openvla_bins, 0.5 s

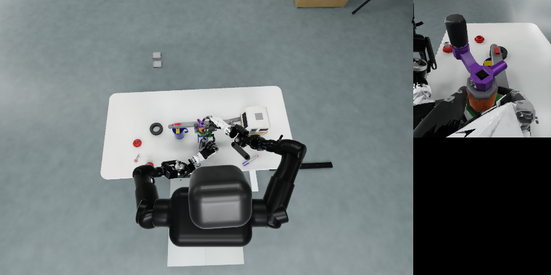R -24 -60 1099, -87 21 44, -5 -94 35, 39, tips -17 114 200, -17 170 214, -29 117 165, -49 121 160, -70 124 156. L 21 -15 1147, 15 -98 -11, 88 8 46, 19, tips 20 110 206, 22 161 209, 30 114 158, 51 119 153, 72 125 149. Camera 1207, 1 -35 -94

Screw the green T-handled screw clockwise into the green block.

128 128 128 128 128 128 0 128 128 128 128 128 128 128 128 128 128 128 128 128 128 128 128 127 128 122 62 153 0 128 128 128 128 128 128 128 128 128 128 128 128 128 128 128
